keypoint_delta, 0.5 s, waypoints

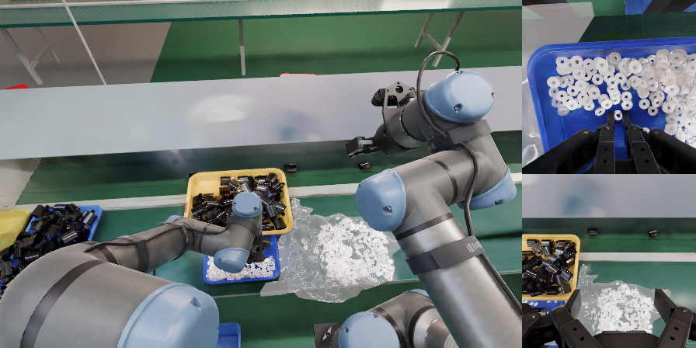R 265 495 478, -5 87 49, 100 1 9, 88. L -39 894 390, 0 100 0, -100 0 -5, 12. Camera 908, 0 77 64, 100 1 0

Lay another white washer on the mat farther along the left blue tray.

R500500500496500500505500500 L498463505505501500496501499
